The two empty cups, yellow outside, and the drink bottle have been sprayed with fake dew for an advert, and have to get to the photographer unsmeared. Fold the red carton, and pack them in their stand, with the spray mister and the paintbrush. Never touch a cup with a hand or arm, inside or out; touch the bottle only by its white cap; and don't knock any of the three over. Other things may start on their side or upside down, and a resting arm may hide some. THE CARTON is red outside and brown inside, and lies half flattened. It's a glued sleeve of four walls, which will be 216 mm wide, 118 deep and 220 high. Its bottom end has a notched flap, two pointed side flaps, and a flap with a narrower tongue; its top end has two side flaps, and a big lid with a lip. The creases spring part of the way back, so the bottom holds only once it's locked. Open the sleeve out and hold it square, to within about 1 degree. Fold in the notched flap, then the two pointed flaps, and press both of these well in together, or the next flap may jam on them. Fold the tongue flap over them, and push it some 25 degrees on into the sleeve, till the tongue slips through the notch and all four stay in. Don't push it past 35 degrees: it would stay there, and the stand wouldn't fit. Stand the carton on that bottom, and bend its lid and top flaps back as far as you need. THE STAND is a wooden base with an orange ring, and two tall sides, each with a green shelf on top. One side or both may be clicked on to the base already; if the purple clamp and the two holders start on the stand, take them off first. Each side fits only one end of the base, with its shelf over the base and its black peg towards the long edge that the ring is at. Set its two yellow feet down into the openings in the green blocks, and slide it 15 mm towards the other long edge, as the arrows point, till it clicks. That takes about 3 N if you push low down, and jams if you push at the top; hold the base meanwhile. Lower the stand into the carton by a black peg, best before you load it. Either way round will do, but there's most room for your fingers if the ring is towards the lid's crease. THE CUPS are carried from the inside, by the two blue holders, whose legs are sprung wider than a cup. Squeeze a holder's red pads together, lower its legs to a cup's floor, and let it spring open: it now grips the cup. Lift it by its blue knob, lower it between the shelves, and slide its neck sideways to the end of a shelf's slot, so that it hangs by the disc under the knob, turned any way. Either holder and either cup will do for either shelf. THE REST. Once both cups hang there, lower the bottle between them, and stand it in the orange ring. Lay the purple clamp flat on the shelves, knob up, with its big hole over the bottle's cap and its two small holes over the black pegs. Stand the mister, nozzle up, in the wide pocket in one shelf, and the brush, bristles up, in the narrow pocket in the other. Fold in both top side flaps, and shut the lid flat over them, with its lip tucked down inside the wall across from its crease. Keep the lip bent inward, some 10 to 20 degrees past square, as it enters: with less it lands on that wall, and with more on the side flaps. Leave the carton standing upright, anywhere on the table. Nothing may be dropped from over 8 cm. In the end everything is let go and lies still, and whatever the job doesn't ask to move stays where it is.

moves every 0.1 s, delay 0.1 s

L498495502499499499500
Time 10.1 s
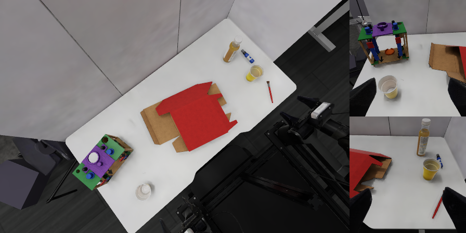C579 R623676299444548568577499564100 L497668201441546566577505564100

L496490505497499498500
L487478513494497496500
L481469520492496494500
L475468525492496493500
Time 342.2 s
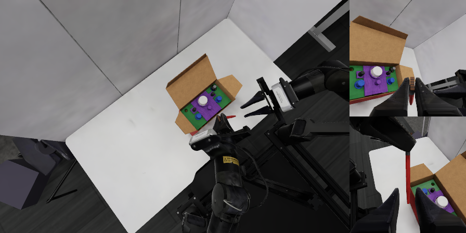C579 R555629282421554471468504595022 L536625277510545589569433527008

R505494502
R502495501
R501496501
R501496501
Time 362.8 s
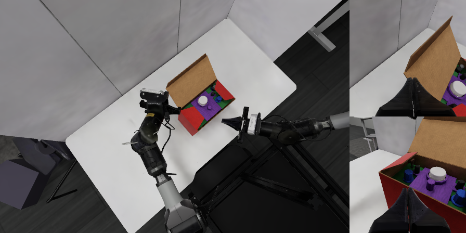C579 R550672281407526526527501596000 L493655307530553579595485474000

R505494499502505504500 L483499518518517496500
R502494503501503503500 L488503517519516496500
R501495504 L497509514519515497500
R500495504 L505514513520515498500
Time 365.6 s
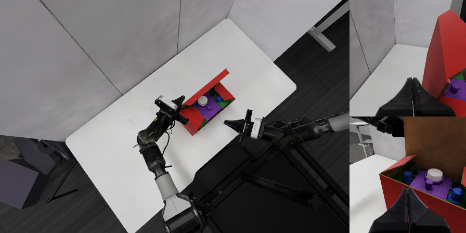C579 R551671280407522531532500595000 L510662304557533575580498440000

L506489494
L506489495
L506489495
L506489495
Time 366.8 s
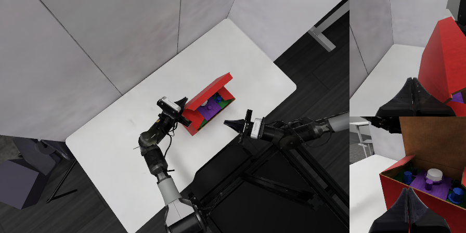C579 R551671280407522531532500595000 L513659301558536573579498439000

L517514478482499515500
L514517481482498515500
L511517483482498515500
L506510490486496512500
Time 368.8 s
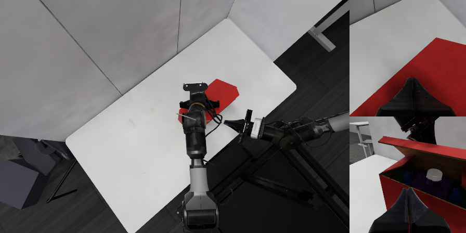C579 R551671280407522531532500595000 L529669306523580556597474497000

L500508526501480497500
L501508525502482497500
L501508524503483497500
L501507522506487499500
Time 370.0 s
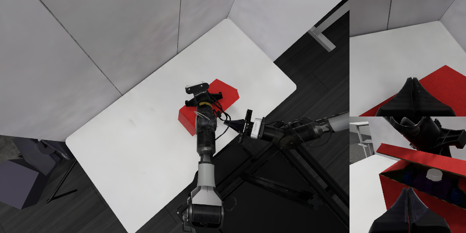C579 R551671280407522531532500595000 L531675317510566575594470514000

L499515503504503505500
L499517502502502504500
L499519501501502504500
L499521501500502504500
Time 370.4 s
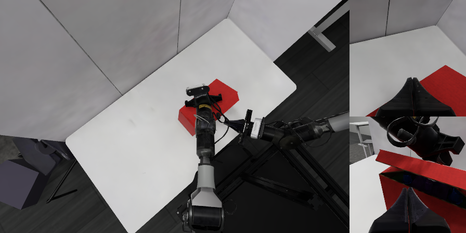C579 R551671280407522531532500595000 L531676317510561579595472510000

L499522500500502504500
L499521500499502503500
L499521500497502503500
L499521499496502503500
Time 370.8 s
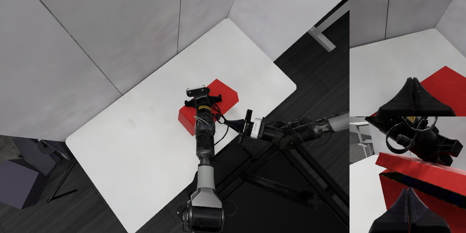C579 R551671280407522531532500595000 L531676317509558581596473508000

L499521499496501502500
L499521499496501502500
L499520499496500501500
L499519499496500501500
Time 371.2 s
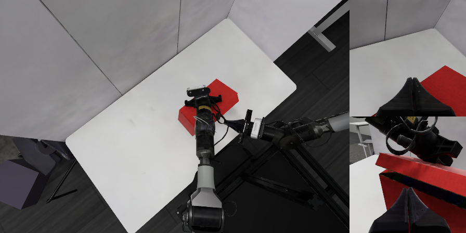C579 R551671280407522531532500595000 L531676318510557582596474507000

L499518498495500501500
L499518498495500501500
L500516498496500500500
L500516498496500500500
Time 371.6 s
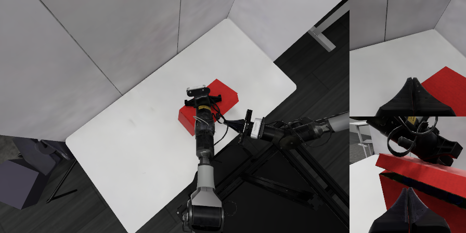C579 R551671280407522531532500595000 L531676318509556582596474507000

L500516498496500501500
L500516497495500501500
L500516497495500501500
L500515497495500500500
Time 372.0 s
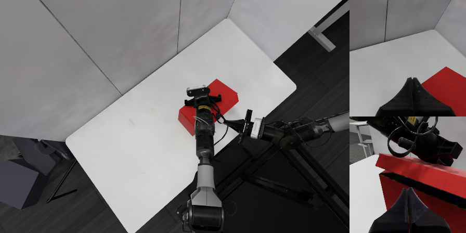C579 R551671280407522531532500595000 L531676318509556582596474507000

L500515497495500500500
L500515497495500500500
L500515497495500500500
L500516497495500500500
R498498502 L500516497495500500500
R497497503 L500516497495500500500
R494495506 L500516497495500500500
R491495508501500500500 L500516497495500500500
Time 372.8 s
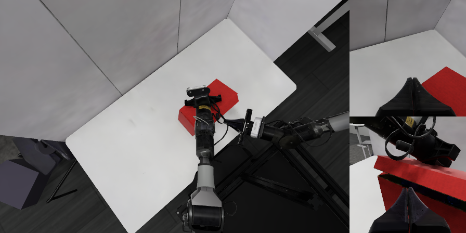C579 R551670282408521532533501594000 L531676318509556582596474507000

R491497507 L500516497495500500500
R491499506 L500516497495500500500
R492505504 L500516497495500500500
R492510503 L500515497495500500500
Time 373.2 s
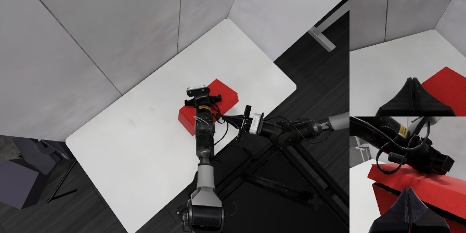C579 R549667285408519533534500594000 L531676318509556582596474507000

R493513502 L500516497495500500500
R494514501 L500516497495500500500
R494514502 L500515497495500500500
R494515503499499497500 L500515497495500500500
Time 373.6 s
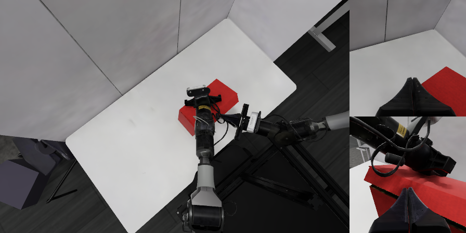C579 R547668286407518533533500594000 L531676318509556582597475506000

R494515505499499497500 L500515497495500500500
R494515505499499497500 L500514497496500500500
R496515503499499497500 L500514497496500500500
R496514504499499496500 L500514497496500500500
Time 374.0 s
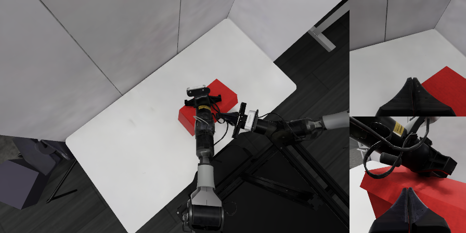C579 R545669288407517532533500595000 L531676318509556582597475506000

R495514505499500496500 L500513497496500500500
R495513505499500496500 L500513497496500500500
R496512503499500496500 L500512497496500500500
R497511502499499496500 L500512497496500500500
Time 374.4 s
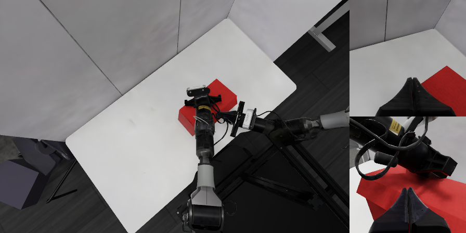C579 R544670289407517532533500594000 L531677318509556582596475507000

R498512500499499496500 L500512497496500500500
R498512499499499496500 L500512497496500500500
R499512499499500496500 L500512497496500500500
R499512499499500496500 L500512497496500500500
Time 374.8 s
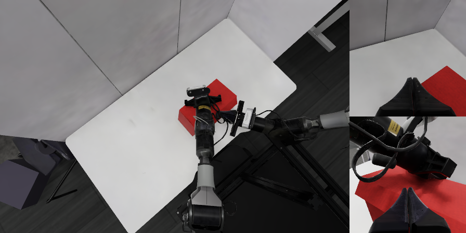C579 R544670290407517532533500595000 L531677318509556582596475507000

R499511499499500497500 L500512497496500500500
R500509499 L499512497496500500500
R500506500 L500512497496500500500
R501504500 L500512497496500500500
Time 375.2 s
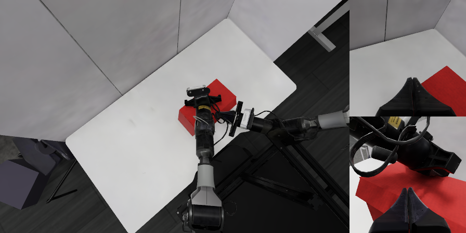C579 R543672290407519532532499595000 L531677318509556582596474507000

R501503500 L500512497496500500500
R501502500 L500512497496500500500
R501502500 L500512497496500500500
R501502500 L499512497496500500500
L499512497496500500500
L500512497496500501500
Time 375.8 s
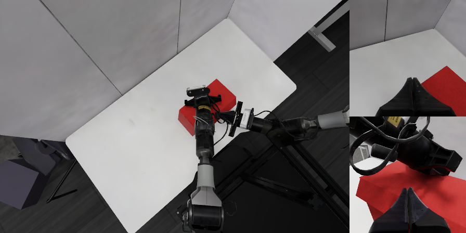C579 R543672290407520532532500595000 L531677318510556582596474507000

R502500499 L500512497496500501500
R503499497 L500512497496500501500
R506495494 L500512497496500500500
R509492491 L500512497496500500500
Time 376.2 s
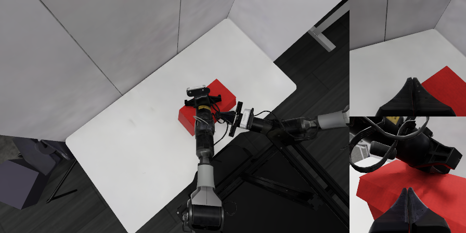C579 R544673289408521532533500594000 L531677318509556582596474507000

R510488489 L500512497496500501500
R510486490 L500512497496500500500
R508485492 L500512497496500501500
R506485494502500502500 L500512497496500501500
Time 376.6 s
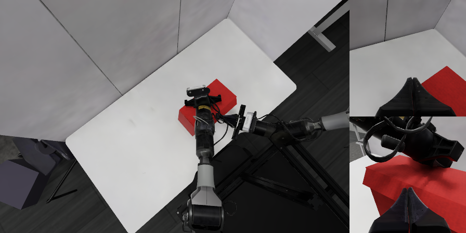C579 R547674286408524532533501594000 L531677318509556582596474507000

R506485495502500503500 L500512497496500501500
R506485495502500504500 L500512497496500500500
R505485496502500504500 L500512497496500500500
R505485497503500504500 L500512497496500500500
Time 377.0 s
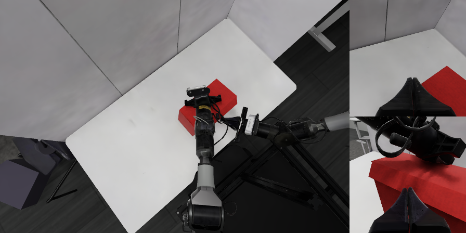C579 R549674283408525531532501595000 L531677318509556582596474507000

R504485498503501505500 L500512497496500500500
R503485500503501505500 L500512497496500500500
R502485502502501505500 L500512497496500500500
R501485503502501505500 L500512497496500500500
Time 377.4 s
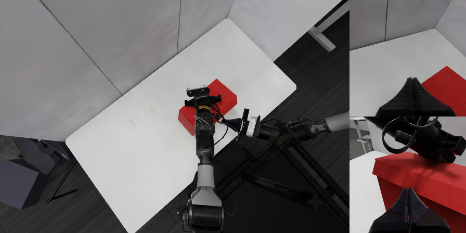C579 R550674282408525531532500595000 L531677318509556582596474507000

R500484502502501505500 L500512497496500500500
R500484503502501505500 L500512497496500500500
R500484502502501505500 L500512497496500500500
R500486502502501504500 L500512497496500500500
R499490501502500503500 L500512497496500500500
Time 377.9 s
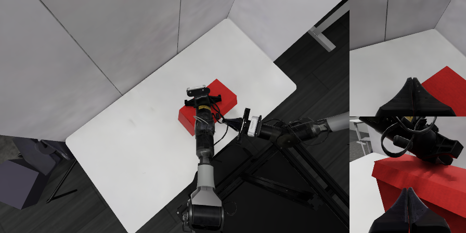C579 R550673282408524532533500595000 L531677318509556582596474507000

R499494500 L500512497496500500500
R499496500 L500512497496500500500
R499497500 L500512497496500500500
R499498499 L500512497496500500500
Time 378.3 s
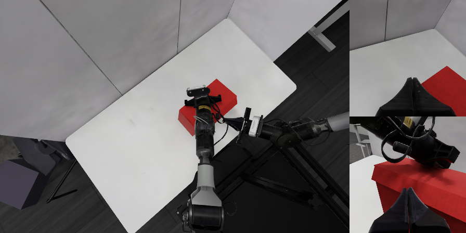C579 R550671283408521532533499594000 L531677318509556582596474507000

L500512497496500500500
L500512497496500500500
L500512497496500500500
L500512497496500500500
L500511497496500500500
L499510497495500500500
L499507497495499499500
L498504497494499499500
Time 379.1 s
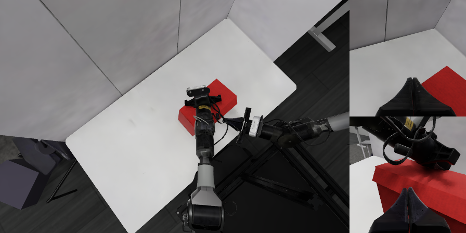C579 R550670283408521532533499595000 L531677318509557582596474507000

L498501497493499499500
L497498497493498499500
L497498497495498498500
L497497497496498498500
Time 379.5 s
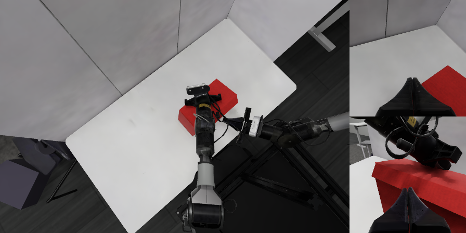C579 R550670283408521532533499595000 L531677318509561579596474509000

L498497497
L497497497
L498497497
L498497497
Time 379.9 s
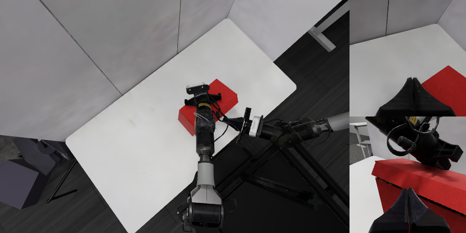C579 R550670283408521532533499595000 L531677318509562578596474510000

L498498498500499500500
L498500498
L498503499502501502500
L499506499503501502500
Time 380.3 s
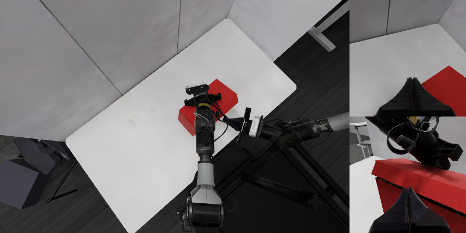C579 R550670283408521532533499595000 L531677318509562578596473511000

L499507499503502502500
L499507499502502503500
L500509499501502503500
L500509499
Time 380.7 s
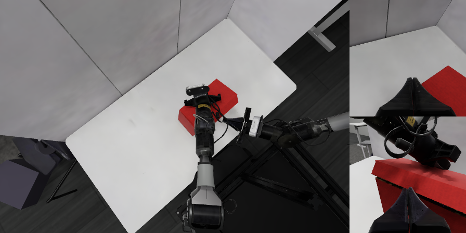C579 R550670283408521532533499595000 L531677318509560580596473509000

L500509500
L500509500
L500509500
L500509499
L499509499
L499509500
L500509500
L500509500
L500509499
L500509499
L500509499
L499509499
R499502501 L499509499
R499504502499500500500 L500509500
R499506503 L500509500
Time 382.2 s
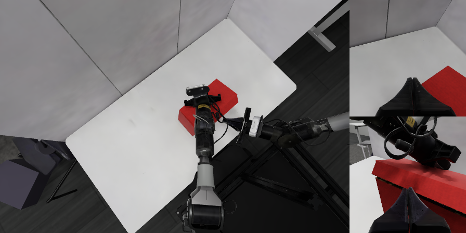C579 R550670282407521532532499595000 L531677318509559580596474508000

R499508503 L500509499
R500508503 L500509499
R501507503 L499509499
R501506504 L499509500
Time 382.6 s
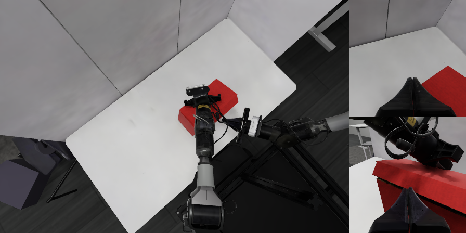C579 R549671282407520531532500595000 L531677318509559580596474508000

R500506504 L500509500
R499506505 L500509499
R498507506 L500509499
R498508506 L499509499
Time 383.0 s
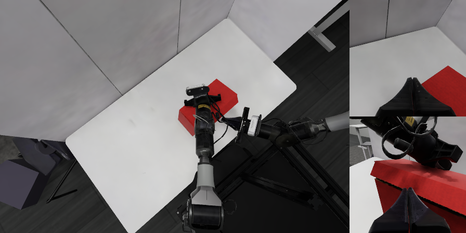C579 R549671283407520532532500595000 L531677318509559580596474508000

R497509505 L499509500
R497510504 L500509500
R497512506 L500509499
R497513508 L500510499
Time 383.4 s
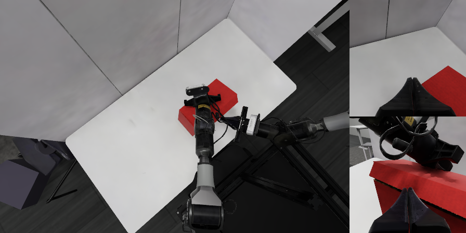C579 R547671284407519531531500595000 L531677318509559580596474508000

R497513509499501497500 L500510499
R497512510 L500510499
R496511511 L500510498
R496510512 L500510498
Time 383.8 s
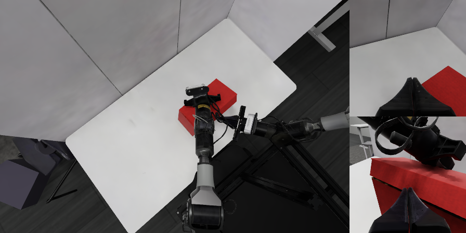C579 R546673285407519530530500595000 L530677318509559580596474509000

R496508512 L500510498
R496506512 L500510499
R495505513498502499500 L500510499
R496504512498502499500 L500510499
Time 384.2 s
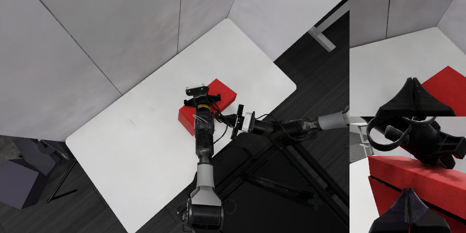C579 R545675286407520529530499596000 L530677318509559580596474509000

R497503511499503499500 L500510498
R498503509499503500500 L500510498
R499502509499503500500 L500510498
R499502509499503500500 L500510499
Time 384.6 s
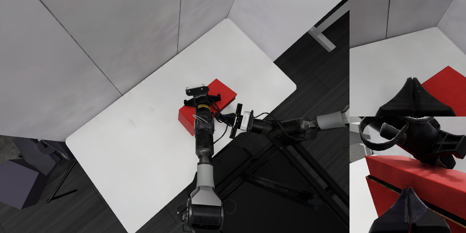C579 R544675287407521529529499596000 L530677318509559580596474509000

R499502508 L500510499
R500501507 L500510499
R501501506 L500510498
R501501506 L501510498
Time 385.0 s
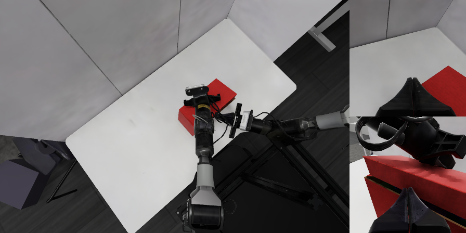C579 R544675288407521529530499595000 L530676318509559580596474509000

R501501505 L501510498
R501501504 L501510498
R501501504 L501509499
R501501503 L502509498
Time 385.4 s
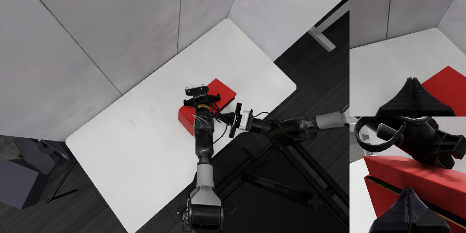C579 R543675288407521530530499595000 L530676318509559581596474509000

R501501503 L502509498
R501501502 L502509498
R501501502 L502509498
R501501502 L502509498
R501501502 L502509498
R501501502 L502509498
L502509498
L502509498
L503509498
L503509498
R501502501 L503509498499501501500
R501502501 L503509499500502502500
R501502501 L503509500502503503500
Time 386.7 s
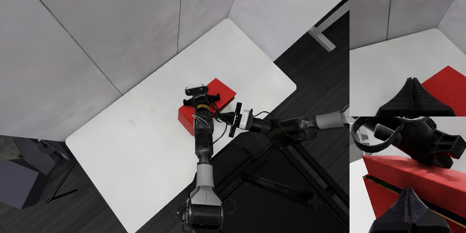C579 R544675289407521530531499595000 L530676319508558581596474508000

L503509501504504505500
R501501498 L503510501505504505500
R501501497 L503510501506504505500
R500501497 L503510501506504505500
